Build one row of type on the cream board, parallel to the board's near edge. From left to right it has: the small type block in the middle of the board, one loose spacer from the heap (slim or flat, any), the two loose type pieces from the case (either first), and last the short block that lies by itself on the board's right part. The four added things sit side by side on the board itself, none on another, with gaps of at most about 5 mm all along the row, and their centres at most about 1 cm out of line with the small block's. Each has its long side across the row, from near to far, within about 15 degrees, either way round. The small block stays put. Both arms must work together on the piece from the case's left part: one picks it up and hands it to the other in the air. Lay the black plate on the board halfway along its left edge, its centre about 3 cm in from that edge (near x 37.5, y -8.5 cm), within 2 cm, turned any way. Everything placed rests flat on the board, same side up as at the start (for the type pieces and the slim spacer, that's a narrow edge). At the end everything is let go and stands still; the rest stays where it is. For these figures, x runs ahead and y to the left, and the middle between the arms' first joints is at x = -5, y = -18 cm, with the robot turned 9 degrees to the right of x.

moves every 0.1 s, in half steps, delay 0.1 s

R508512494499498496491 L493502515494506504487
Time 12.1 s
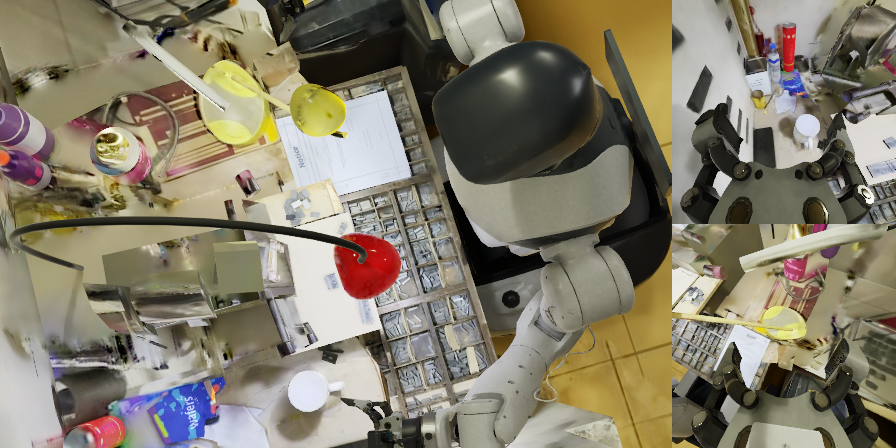C581 R463886409439558445434502575121e568892443 L503882214404528492491499600121e608908267

R517522487499496491491 L485504527487510508487
R536548474496492482485e535474520 L471512556476520515477
R548566463493490477489e546464528 L461514580467528523484
R560584461495488471485 L463522587475530523484e539496509
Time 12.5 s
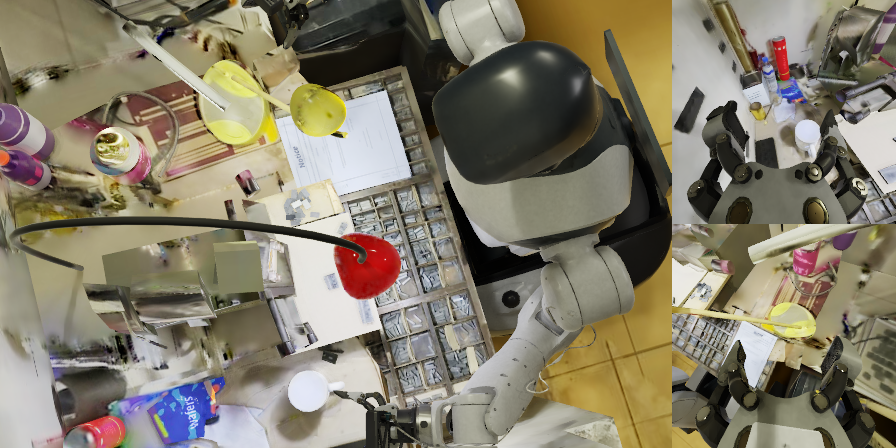C581 R468892406446560441432509573108e572890444 L498882222402518499501514599099e610908270

R563584458494488468490 L466522582484530524492e546494484
R563584456492488468485e528466522 L487532557509524516491
R563582456491488470489e524456529 L504532537536518512494
R566588459496486469484 L517526518556512510492e537492496
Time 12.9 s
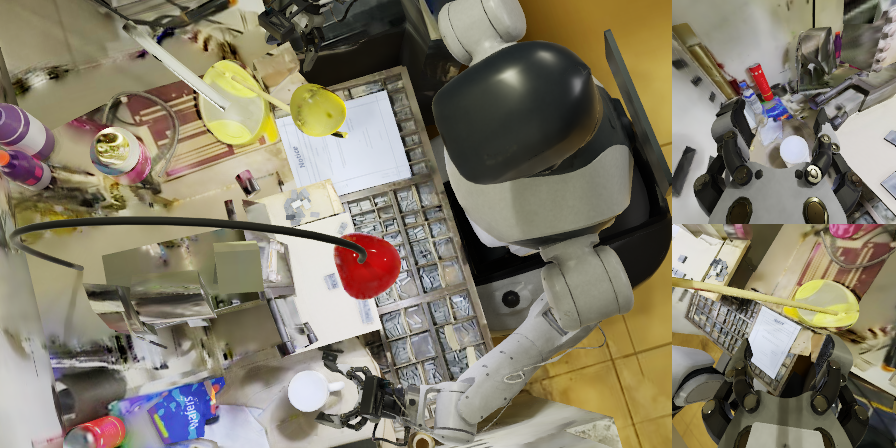C581 R479908396464566434430527566090e578885448 L493885236401501517517517597085e615907270

R565584458494486468489 L522528510565510507495e549490487
R566578455498492470481e498474518 L527534509566512503492
R566574455502494469486e498472518 L525532508568510506495
R575572451508496469480 L525530508568510506492
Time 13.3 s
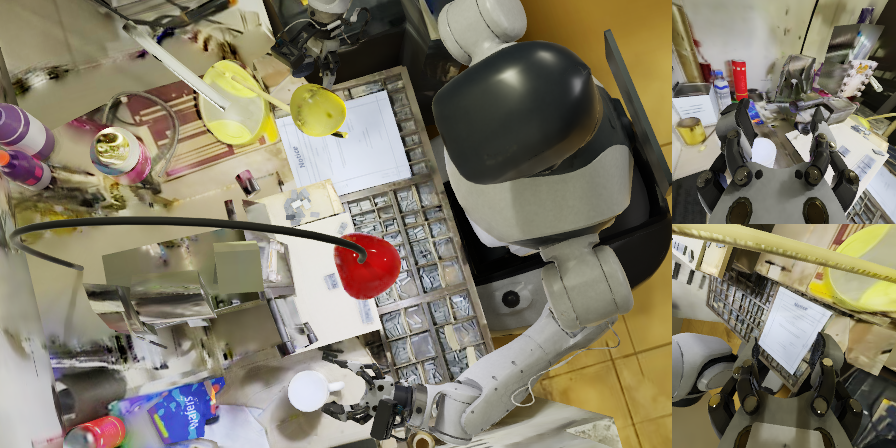C581 R490922389480568430432542560074e579880450 L497888238403487522524478595077e621906270

R575566451510500470486 L526532511568512506495e539488490
R578560448510500472480 L524530510568512506492e539486484
R576562450511502472486e486490510 L525534513566512503494
R575560445511500472479e476494509 L525532513566512505492
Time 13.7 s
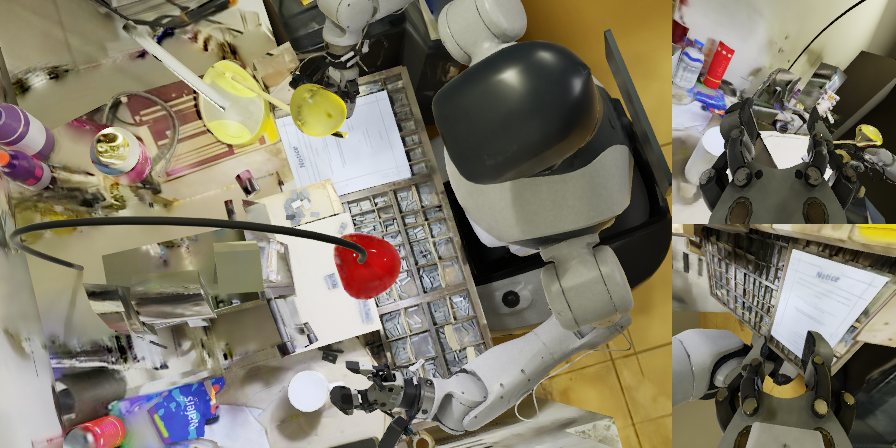C581 R507938378497576435445553564047e578879452 L503893240407468517535433566067e628904270

R577558446513496475485 L524530510568512506495
R572552437509494480478 L523530512568512506492
R569548432506492481484 L525530515568512506494
R568544430506492483484 L525532515568512506492
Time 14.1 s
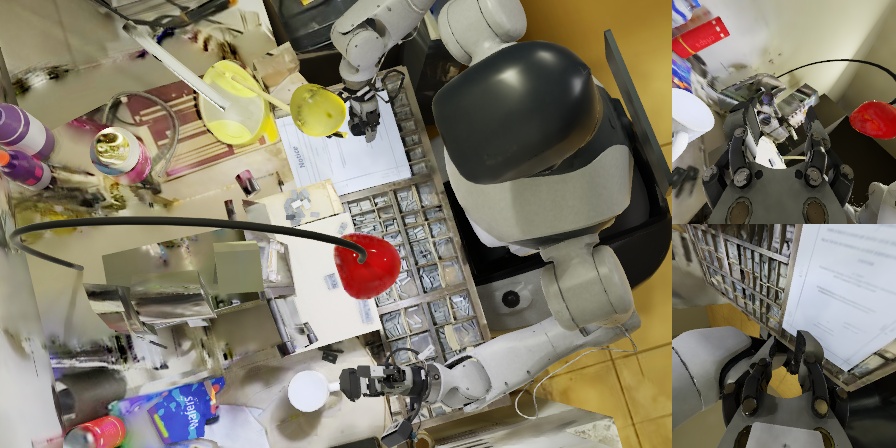C581 R522950367512581442453556568021e574880451 L508897241410457505543413523058e632902271

R565544431505492485491 L523530512568512506495
R559538425506494489495 L521530511565512503493e517494531
R549532422509496492500 L521532511564512498495e520492541
R541524417511498497500 L517532506565512488492
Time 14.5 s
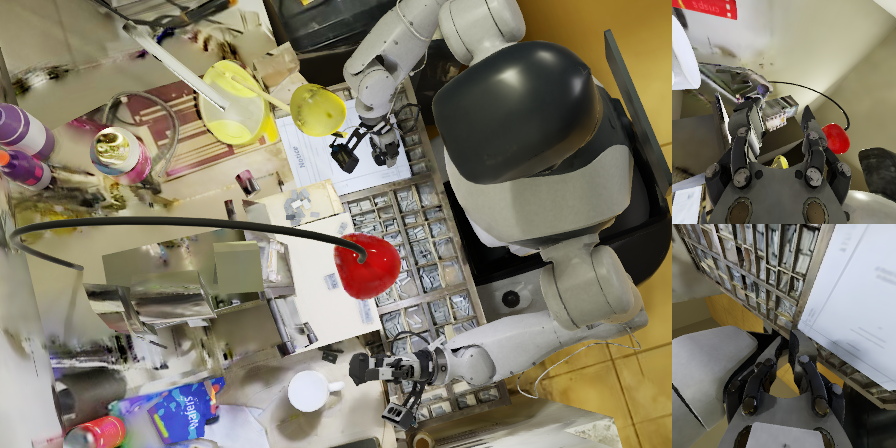C581 R535959354522583448456556570008e570889445 L513903243411455491546415475049e637900274

R533520414513500500500 L513532506562514479495
R534514412512500502500 L513530504559516474493
R534514412514500503500e465548434 L511532504558518471495
R534516412514500503500e459544427 L512532502556518472492
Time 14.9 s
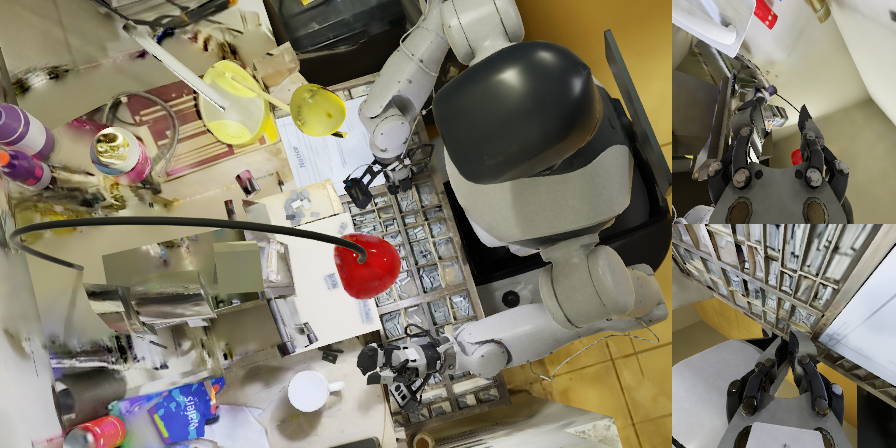C581 R542964338521588458457547577007e567900432 L515911243404477484528431433041e645896276

R531518413514498503500 L510530501556518472495
R532516411515498501500 L510532501556518470493
R532514411514498503500 L511528499556516470495e516486491
R530514415512500502500 L509530497556516470493e506494489
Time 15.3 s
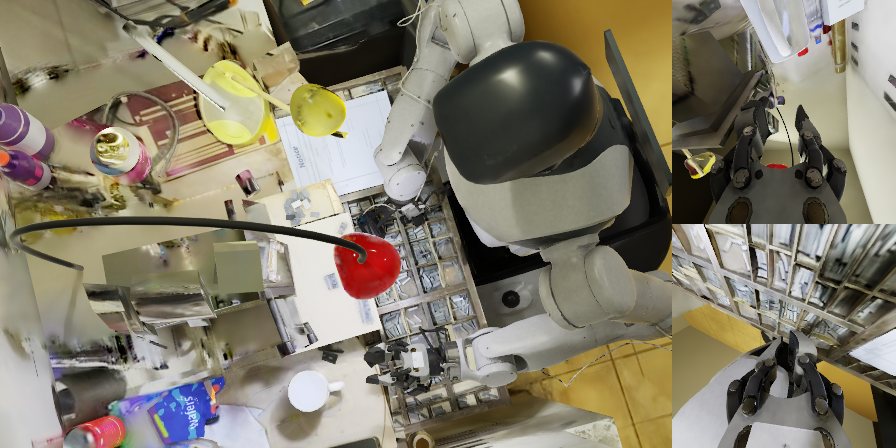C581 R547968325520593469456537582007e561908418 L516918244400501492507458409034e651891273

R531514420512500502500 L508528494556514472495
R522510440510500501500 L508530496547508465500
R515506456506498500500 L504530499539502460500
R505504479 L502530507525492451500
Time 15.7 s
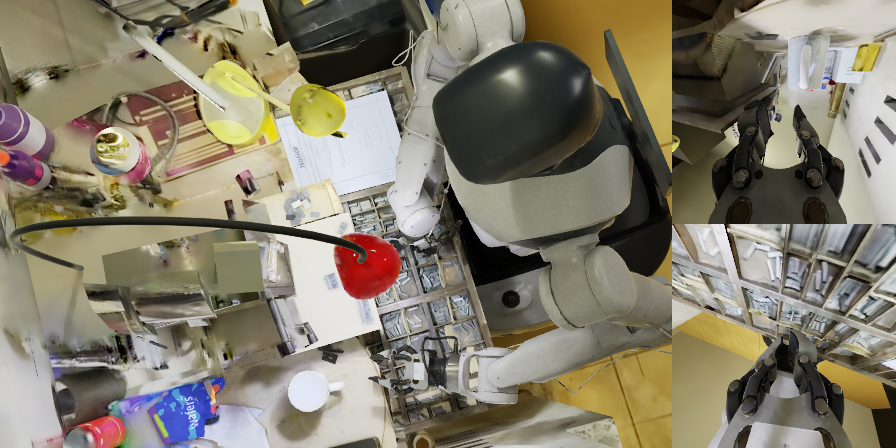C581 R553972310518596477456529585007e558912401 L519926244404527507493500400027e651890270

R501500492 L501532511513484443500
L498524518510484444500
Re513502498 L496524520510486446500
Re516502497 L490514516506490462500
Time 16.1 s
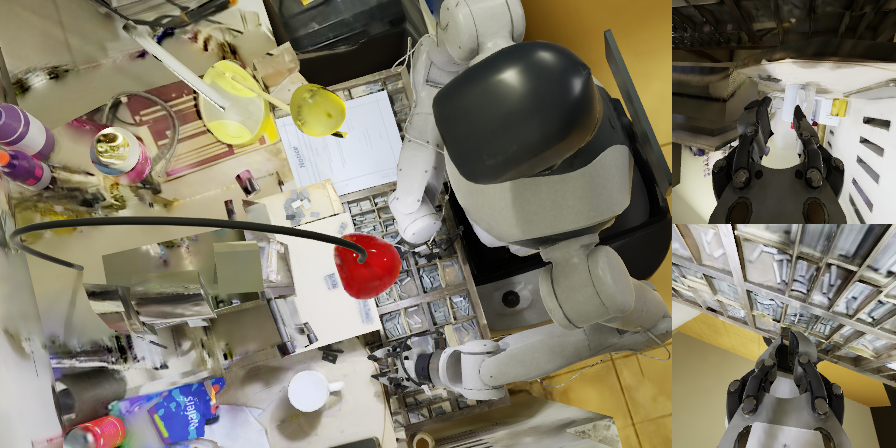C581 R554972308519596479456528585007e557912398 L521935245423563504507514401027e645894268

R504500499 L488504511503494478500
L494502504499498489500
L495498503
hold
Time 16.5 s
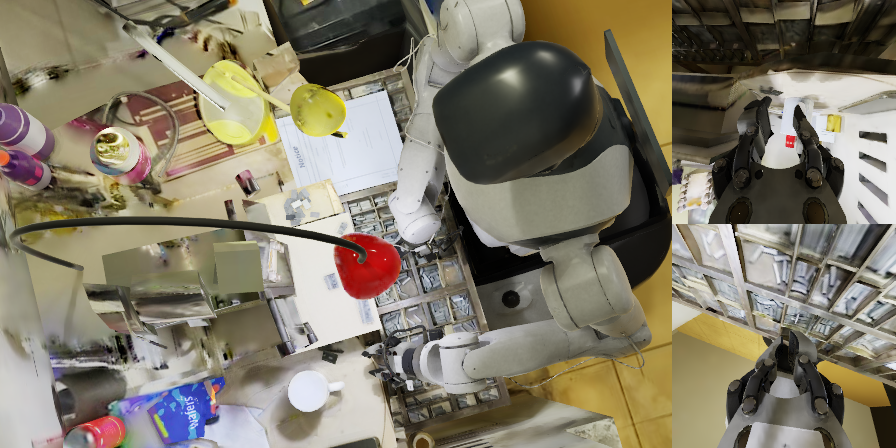C581 R554972308519596479456527585007e558912398 L520938247437578502516515402027e636900265

hold
hold
hold
hold
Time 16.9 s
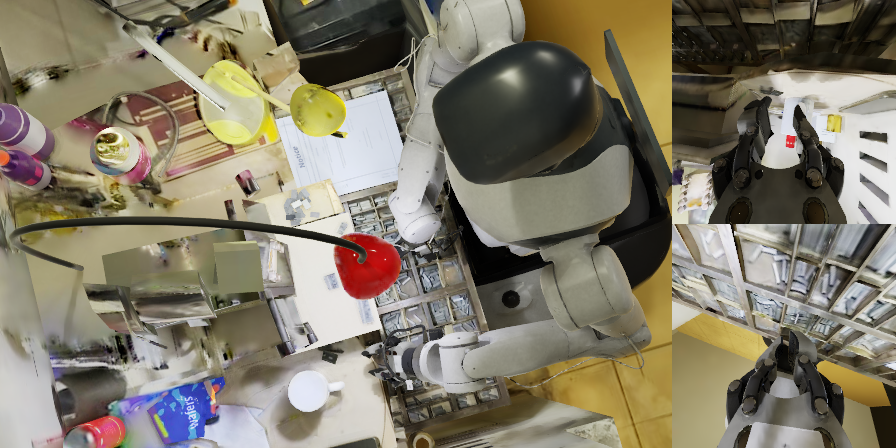C581 R554972308518596479456527585007e559912398 L520938247437578502516515402027e636900265

L493502502506500502500
L484506505511500506500
L468510508520500511500
L458514513527502513500
L450516511531502515500
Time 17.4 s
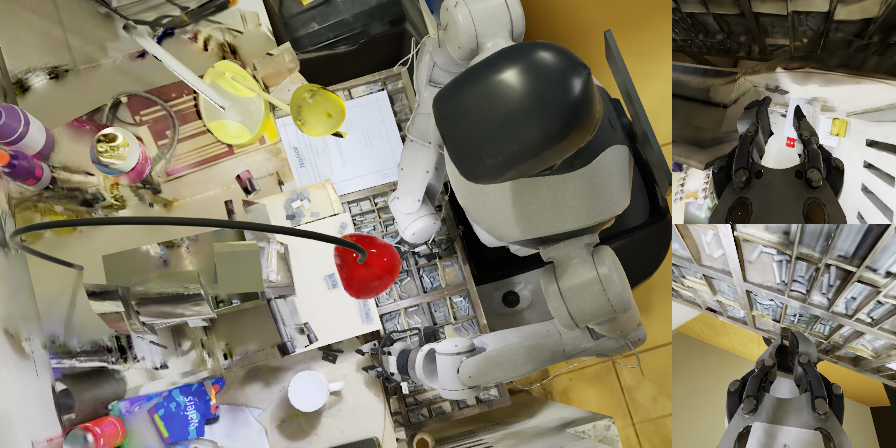C581 R554972308518596479456527585007e559912398 L516939249434575509514523404027e634901265

L448518510534500518500
L446516509528500516500
L446518509524500510500
L443512513516500508500
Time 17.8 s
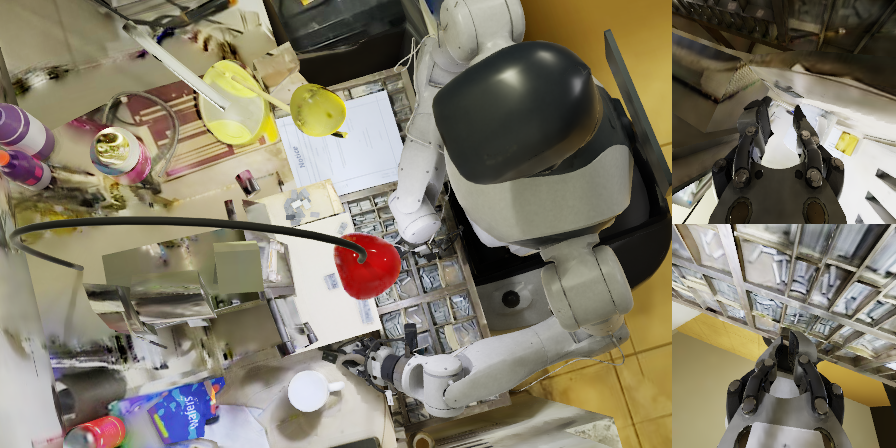C581 R554972308518596479456527585007e559912398 L506942252426563525508545411027e626904266

L443512513509500505500
L445510513
L447512512
L461512508
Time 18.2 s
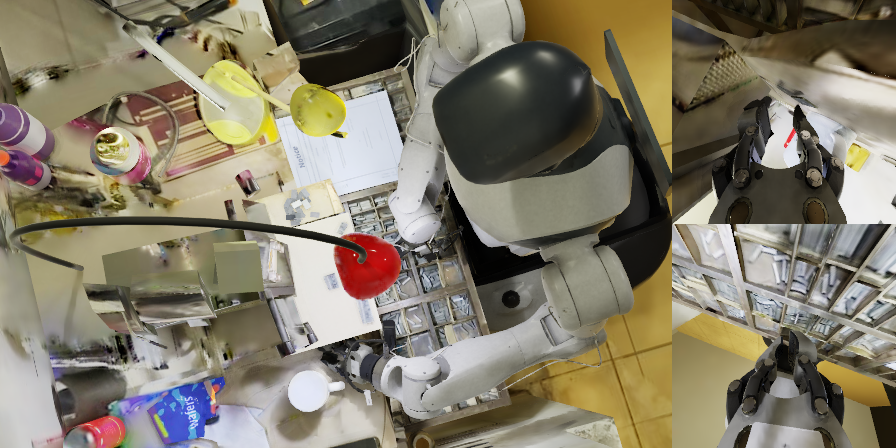C581 R554972308518596479456527585007e559912398 L495945254424558530506552415027e617906265

L475512506
L488510504
L494508504
L497504501
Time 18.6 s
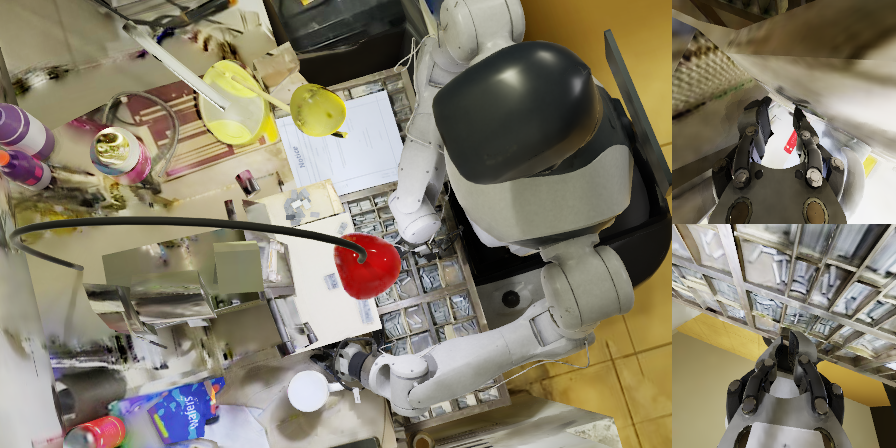C581 R554972308518596479456527585007e559912398 L489947255424558530506552415027e612907265

hold
L506502500
L511502499
L523502495
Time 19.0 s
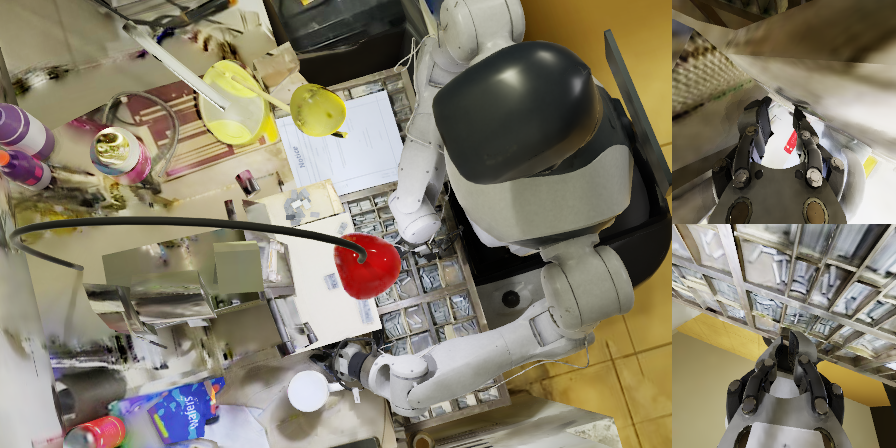C581 R554972308518596479456527585007e559912398 L489947255424558530506552415027e611907265

L530502491
L538504487
L540504488
L542506487
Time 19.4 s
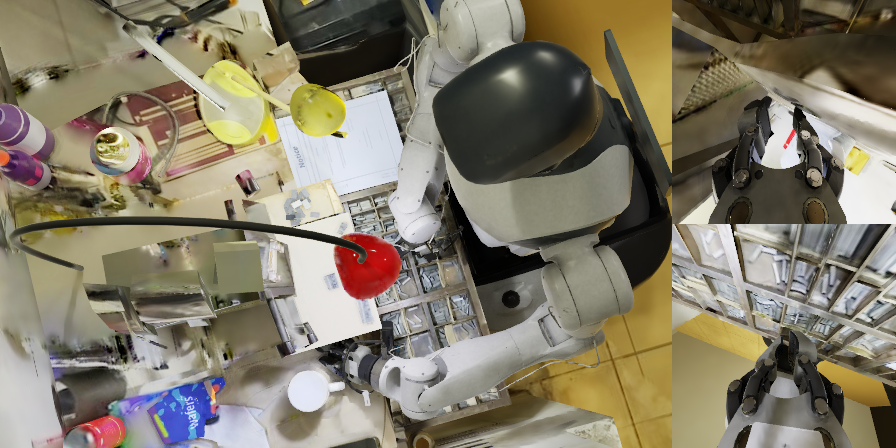C581 R554972308518596479456527585007e559912398 L495947253424557530506552415027e617906265

L542506487
L540506486
L538506487
L530506491
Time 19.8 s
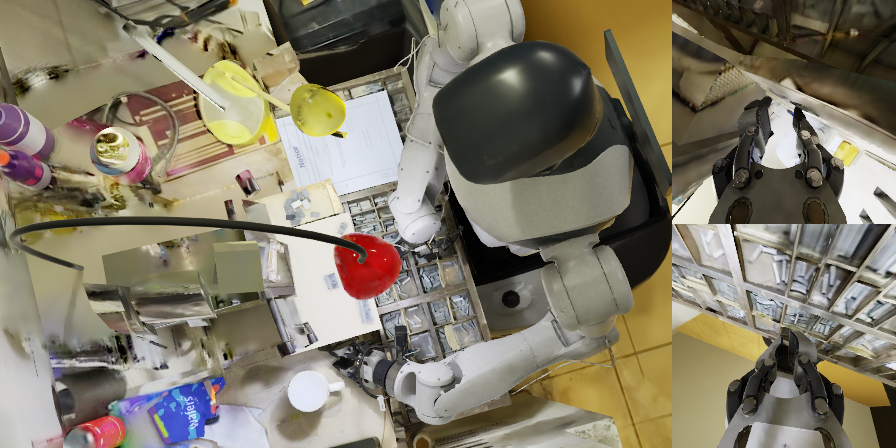C581 R554972308518596479456527585007e559912398 L502947251424557530506552415026e623905265

L523506495
L513506498
L507506498
L503502499
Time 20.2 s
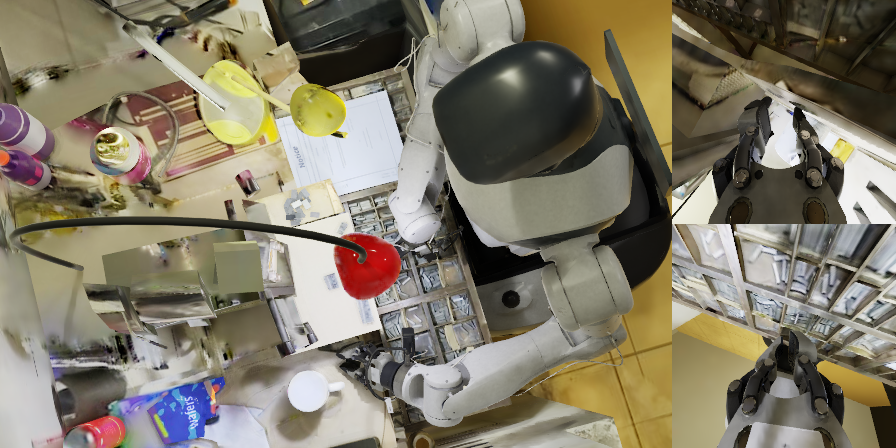C581 R554972308518596479456527585007e559912398 L505947250424557530506552415026e625904265

L502498501
L503492499495502496500
L505488497489506494500
L513486494481510494500
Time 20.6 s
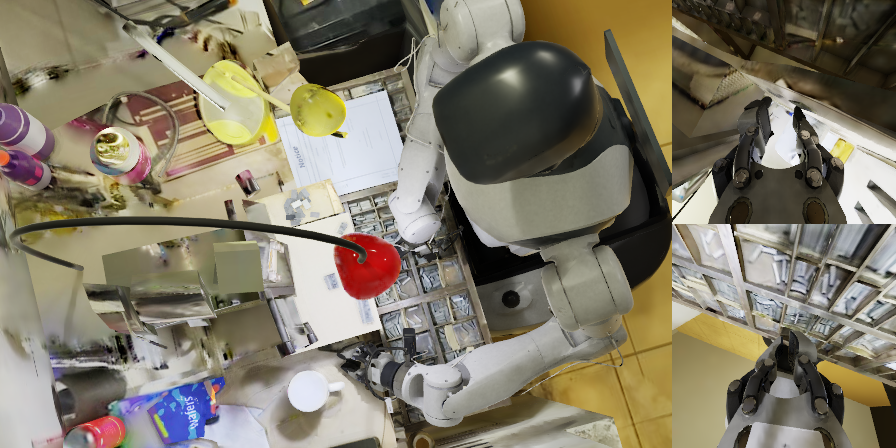C581 R554972308518596479456527585007e559912398 L505947250425559530506551414026e625904264

L523488489474514489500
L529492489470516488500
L527494490474514489500e512492483
L521496494482510492500e507494492
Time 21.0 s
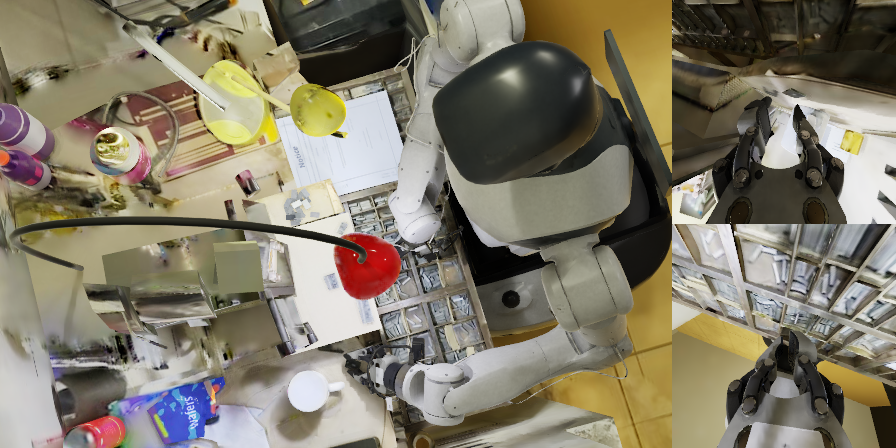C581 R554972308518596479456527585007e559912398 L510944248433570524501533406026e627902259

L516496495485508495500
L516498495485508493500
L516498497485508493500
L514496496487508496500
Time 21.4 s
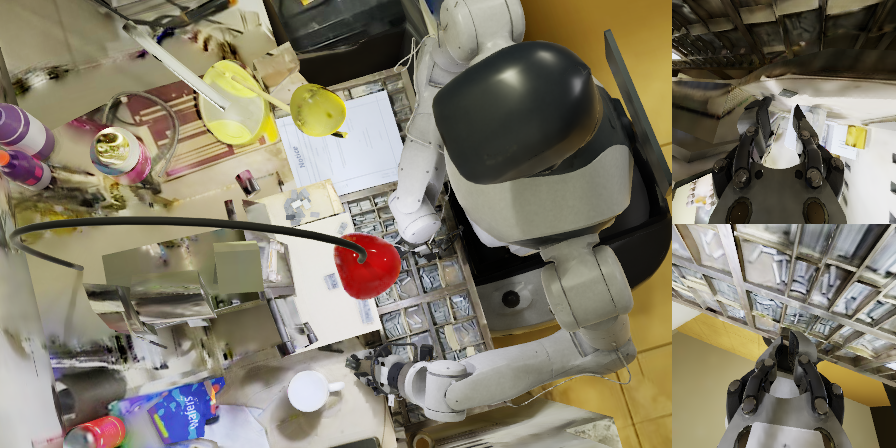C581 R554972308518596479456527585007e559912398 L513943246438576519496522402026e629901257

L511498497493506496500
L509500497493504496500
L509498497491506497500
L506498500492504497500
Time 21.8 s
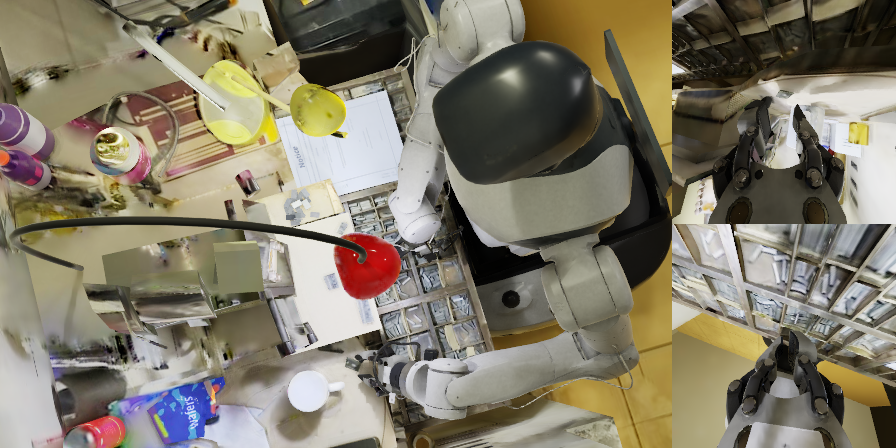C581 R554972308518596479456527585007e559912398 L516943245441579516493515401026e629900255

L504502501
hold
hold
hold
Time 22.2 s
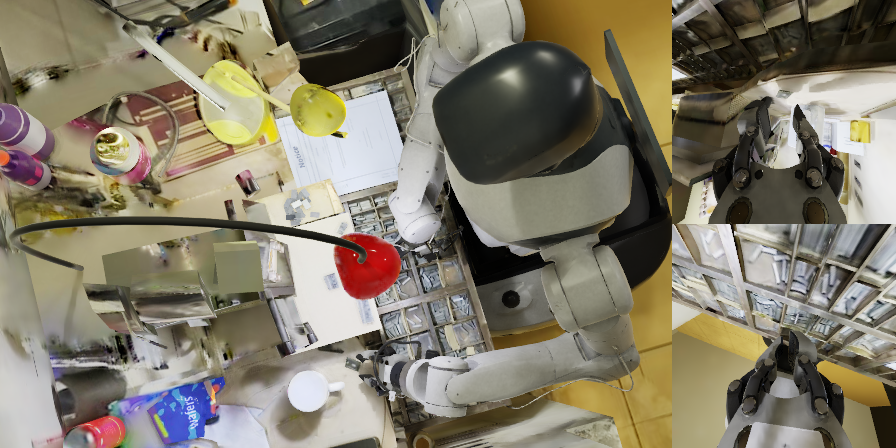C581 R554972308518596479456527585007e559912398 L516943245442580515492513401026e630900254

L496502505504498501500
L491504509508494503500
L477506518516488503500
L466508525520484504500
L461508527519484506500
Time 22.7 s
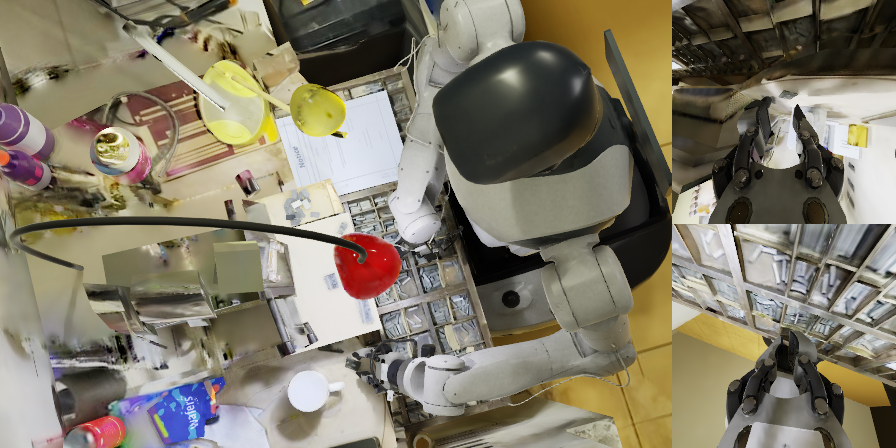C581 R554972308518596479456527585007e559912398 L514944247441579517496518402026e628901256

L465508524517488506500
L471506518514490503500
L475506511508494503500
L478508508504496501500
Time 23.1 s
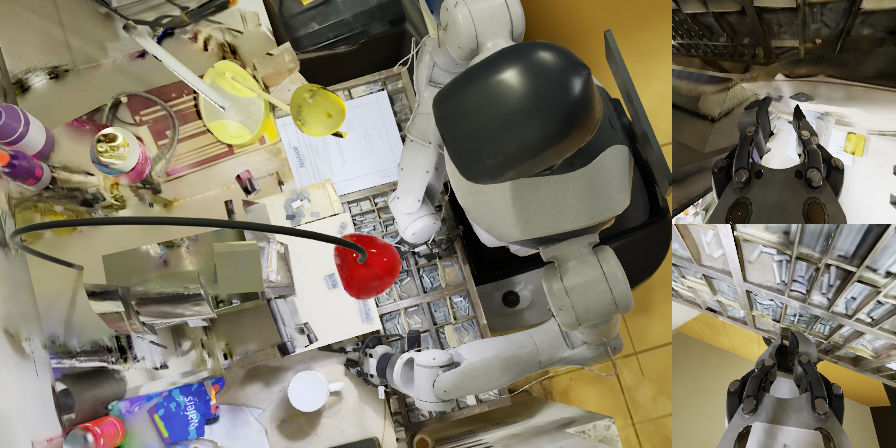C581 R554972308518596479456527585007e559912398 L507945251437575520505529405026e624904261

L482508504
L484504505504498501500
L488502504
L491506501
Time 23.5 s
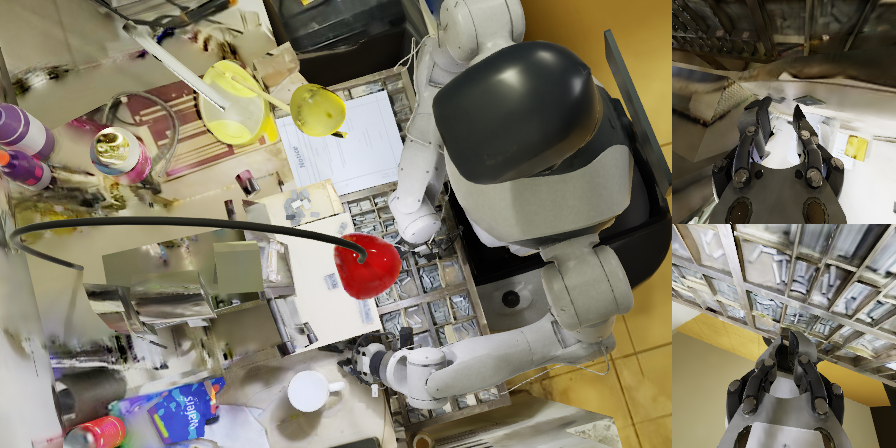C581 R554972308518596479456527585007e559912398 L504947252436574520507532405026e621905262

L489508501
L491508501
L495506503
L497504501
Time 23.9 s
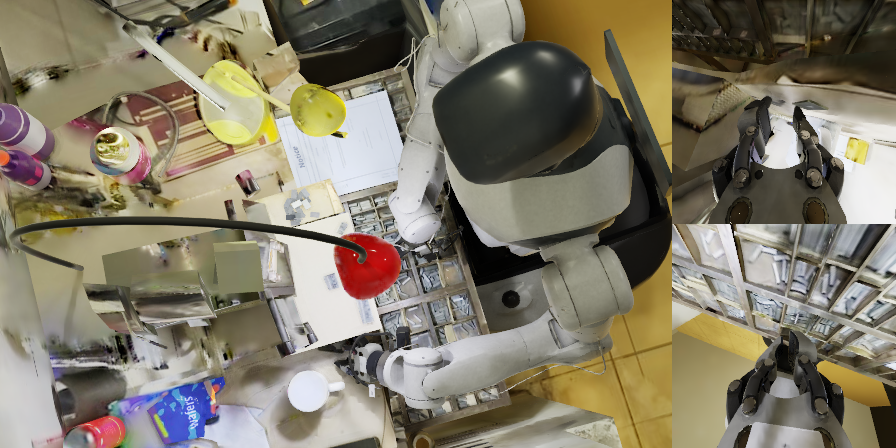C581 R554972308518596479456527585007e559912398 L502948252436574520507532406026e619905262

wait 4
L502502501
L502504501
L507504498
L511504497
L518504496
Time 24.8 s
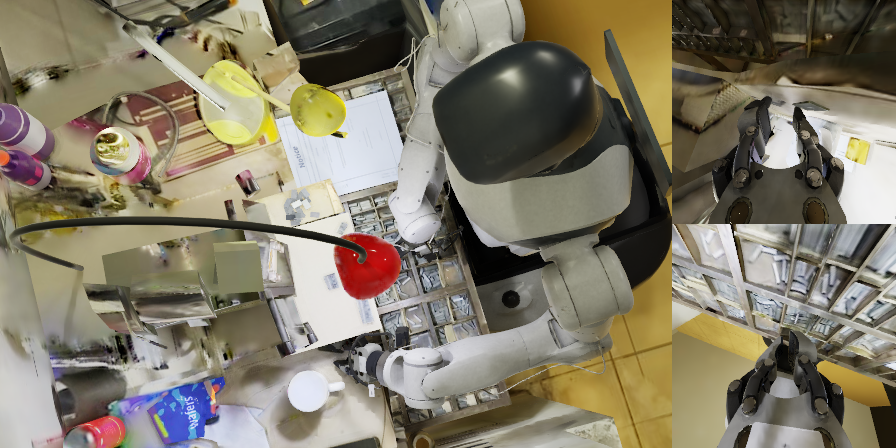C581 R554972308518596479456527585007e559912398 L502948252435573520507532406026e619905262

L519504494
L517504493
L513504494
L509504497
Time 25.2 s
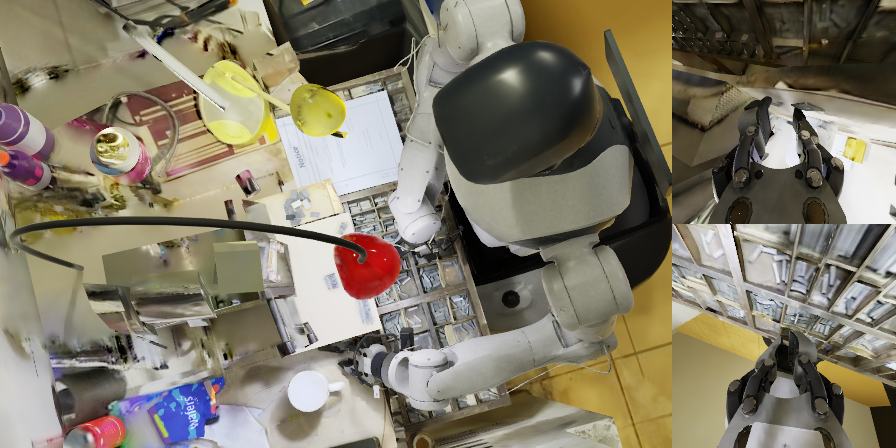C581 R554972308518596479456527585007e559912398 L504948252435573521507533406026e622905263

L507504498
L505502497
L503500497
L506492496496502499500
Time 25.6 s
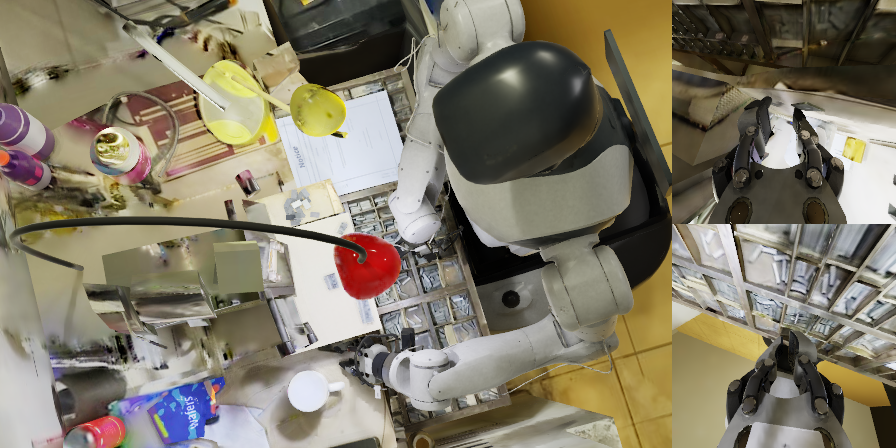C581 R554972308518596479456527585007e559912398 L505948252435573521507532406026e622905262

L508486494494504498500
L520480485488510498500
L526480479484512497500
L520486484488508498500
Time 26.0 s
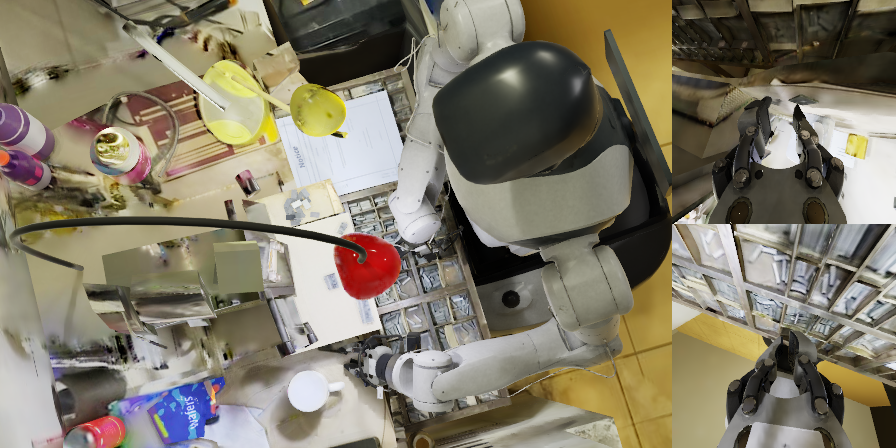C581 R554972308518596479456527585007e559912398 L508947250438576519503527404026e624904260

L516488489492508499500
L518490489490508499500
L517488487490508499500
L513490492492508499500
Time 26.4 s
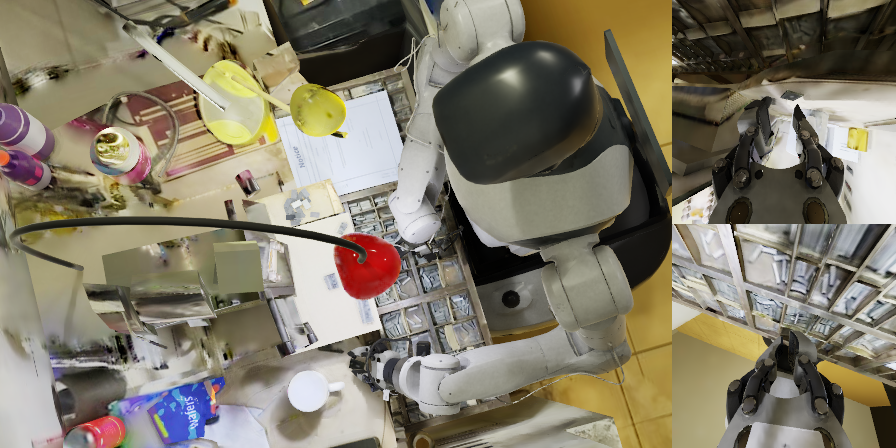C581 R554972308518596479456527585007e559912398 L512945247440578517498520402026e627902257

L511492491494506500500
L508494494
L506492494496502501500
L509492492494504500500
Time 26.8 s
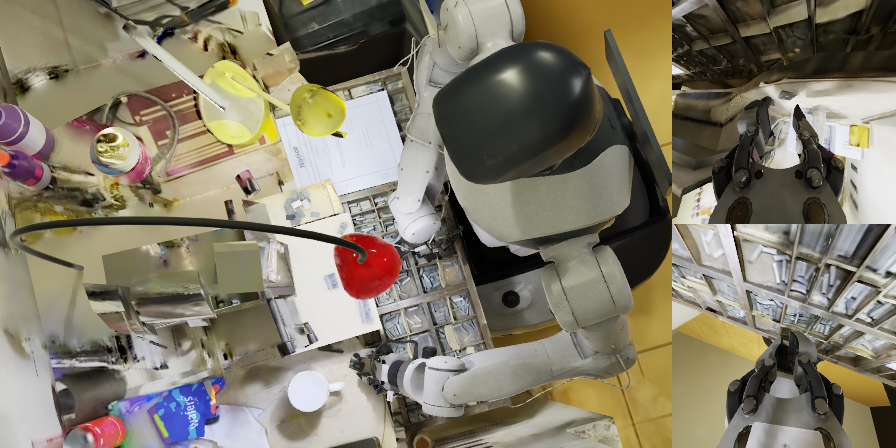C581 R554972308518596479456527585007e559912398 L515944246442580516494516401026e629901255

L509492492494506500500
L506494496
L501494498
L498496499
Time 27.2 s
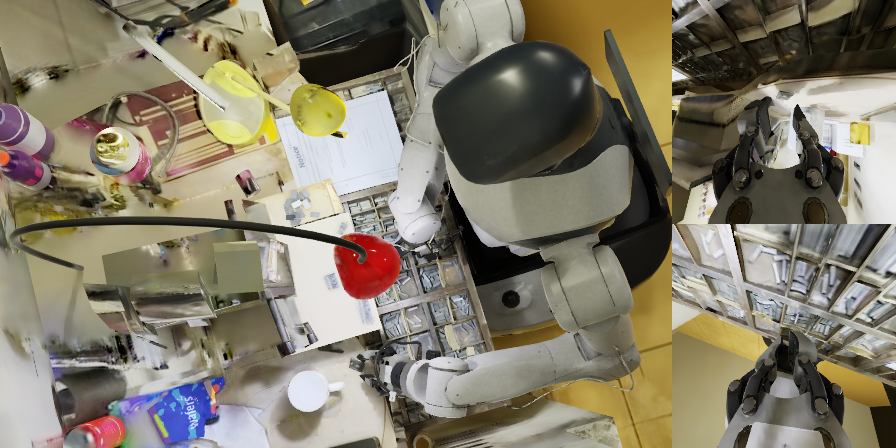C581 R554972308518596479456527585007e559912398 L516944245443580516492513401026e630900254

L498496499
L498494499
L498494499
L498496499
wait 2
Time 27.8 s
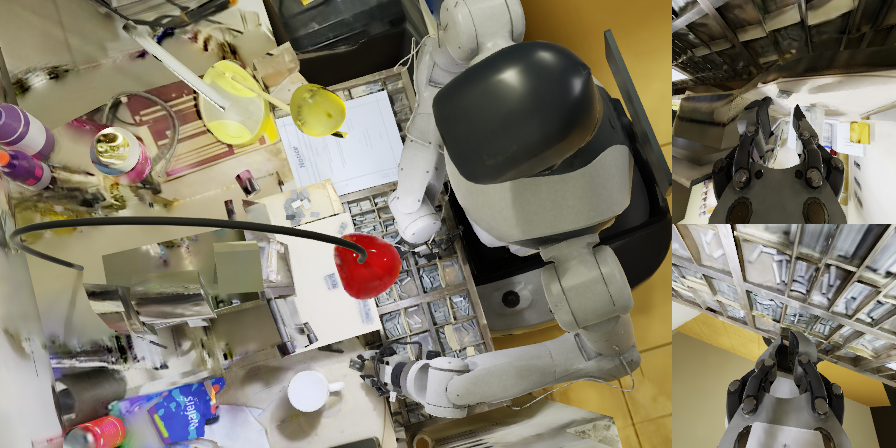C581 R554972308518596479456527585007e559912398 L516943245442580515492513401026e630900254

L496504501497504501500
L494508500497510501500
L494518498496514499500
L492518497496512501500
L494518498496512501500
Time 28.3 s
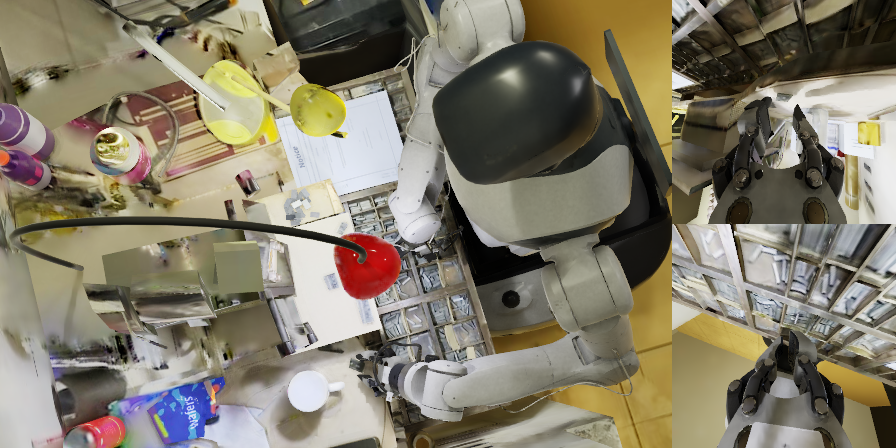C581 R554972308518596479456527585007e559912398 L515945245443580518484511402026e629899252

L498512499496508499500
L497510497498504499500
L496512501497504501500
L498516499498504499500
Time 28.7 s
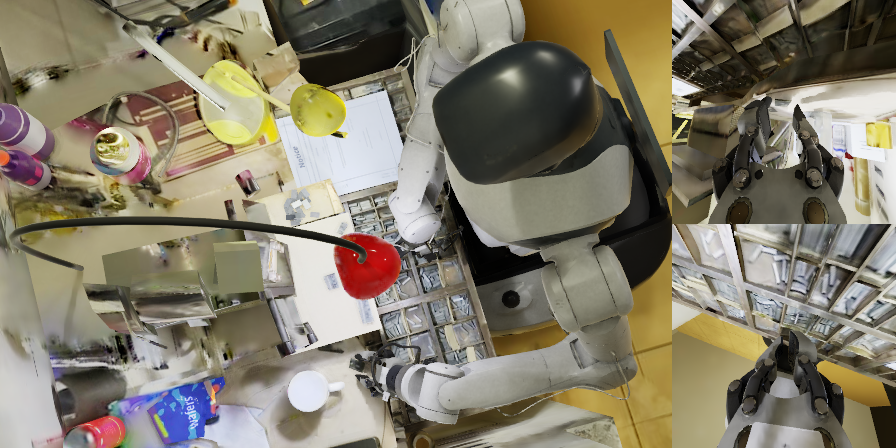C581 R554972308518596479456527585007e559912398 L515948245444580519479508403026e628899250

L499512502
L498508499
hold
hold
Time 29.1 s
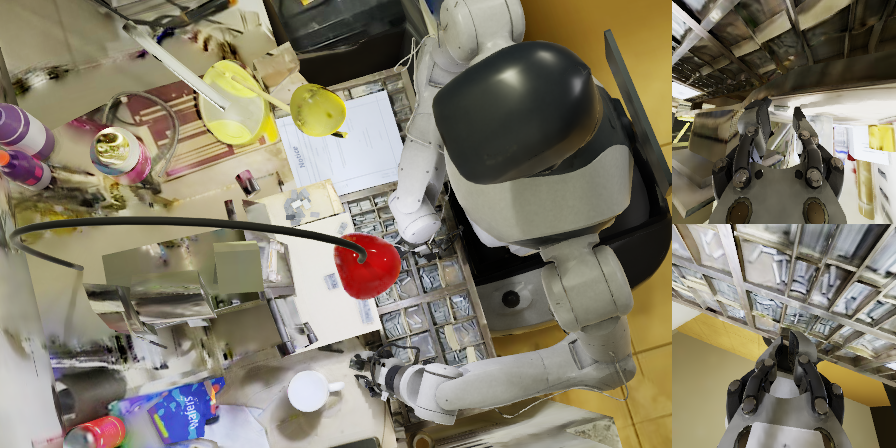C581 R554972308518596479456527585007e559912398 L514950245444581520478508403026e628899250

L502502501500500500495
L502502501500500500495
L502502501500500500493
L502502501500500500493
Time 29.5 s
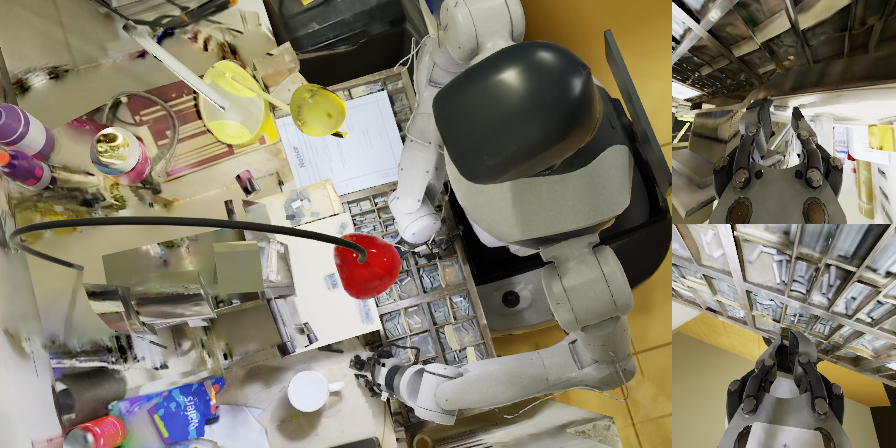C581 R554972308518596479456527585007e559912398 L514950245444580520478508403021e628899250

L502502501500500500493
L500502500500500500493
L500502500500500500495
L502502501500500500495
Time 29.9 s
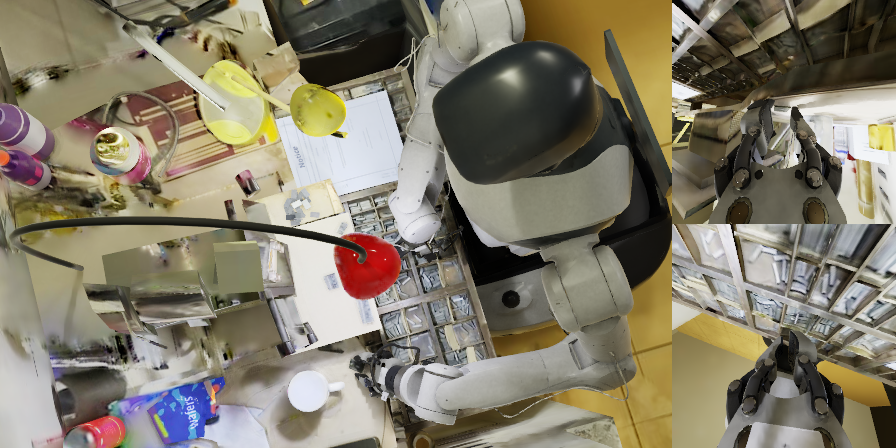C581 R554972308518596479456527585007e559912398 L514950245444580519477508403019e628899250

L502502501500500500506
hold
hold
hold
